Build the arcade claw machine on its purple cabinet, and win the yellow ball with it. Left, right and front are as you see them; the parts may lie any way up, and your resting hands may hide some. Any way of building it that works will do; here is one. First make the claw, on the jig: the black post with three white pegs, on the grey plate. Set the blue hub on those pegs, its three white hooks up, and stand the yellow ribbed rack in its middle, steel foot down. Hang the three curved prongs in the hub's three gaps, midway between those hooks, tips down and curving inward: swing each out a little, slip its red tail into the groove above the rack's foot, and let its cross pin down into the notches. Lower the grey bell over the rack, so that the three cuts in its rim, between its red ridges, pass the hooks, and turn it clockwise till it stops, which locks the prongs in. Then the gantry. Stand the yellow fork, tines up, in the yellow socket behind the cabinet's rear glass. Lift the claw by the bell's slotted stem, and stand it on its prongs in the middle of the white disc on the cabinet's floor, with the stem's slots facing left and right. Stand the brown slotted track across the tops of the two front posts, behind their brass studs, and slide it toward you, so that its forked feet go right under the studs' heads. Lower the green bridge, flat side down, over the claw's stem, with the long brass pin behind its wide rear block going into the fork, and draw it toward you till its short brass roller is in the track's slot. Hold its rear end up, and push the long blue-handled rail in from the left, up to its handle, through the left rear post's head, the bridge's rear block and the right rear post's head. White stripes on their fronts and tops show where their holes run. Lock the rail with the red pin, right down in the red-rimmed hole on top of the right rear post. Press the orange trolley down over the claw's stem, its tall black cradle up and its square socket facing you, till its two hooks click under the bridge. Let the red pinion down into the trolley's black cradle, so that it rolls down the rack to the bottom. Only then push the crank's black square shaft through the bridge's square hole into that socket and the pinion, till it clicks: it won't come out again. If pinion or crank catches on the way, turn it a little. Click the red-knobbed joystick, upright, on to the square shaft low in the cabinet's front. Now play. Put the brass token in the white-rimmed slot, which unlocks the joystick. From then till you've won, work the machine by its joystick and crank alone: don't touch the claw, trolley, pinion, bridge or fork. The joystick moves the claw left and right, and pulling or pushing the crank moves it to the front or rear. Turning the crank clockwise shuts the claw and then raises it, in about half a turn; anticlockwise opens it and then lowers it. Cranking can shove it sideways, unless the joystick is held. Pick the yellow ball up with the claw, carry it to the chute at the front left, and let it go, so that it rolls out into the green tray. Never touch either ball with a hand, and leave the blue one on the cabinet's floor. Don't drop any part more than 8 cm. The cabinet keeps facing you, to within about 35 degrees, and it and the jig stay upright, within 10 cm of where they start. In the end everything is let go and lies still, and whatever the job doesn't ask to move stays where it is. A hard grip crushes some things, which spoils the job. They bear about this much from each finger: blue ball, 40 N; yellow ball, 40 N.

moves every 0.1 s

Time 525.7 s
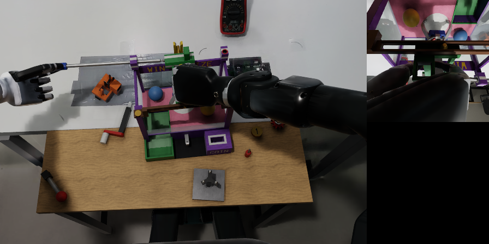C566 R498668343496581559400502491015e566602288 L422665356587514548467588533016e403603276

L496506499506498496490
L495507498507497494490
L494505498507496493490e475516488
L494502498507497493490e472518486
L494500499508496492490
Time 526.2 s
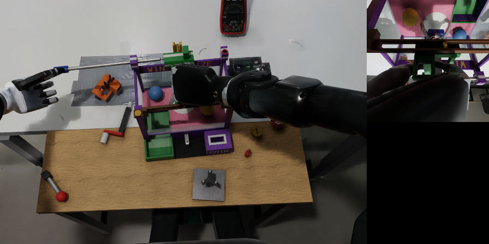C566 R497667343496581559400502491015e566602288 L422668355586501551474586543016e396608273

L500500500500500500490
L500500500500500500490
L499497502
L497499501
L497499500
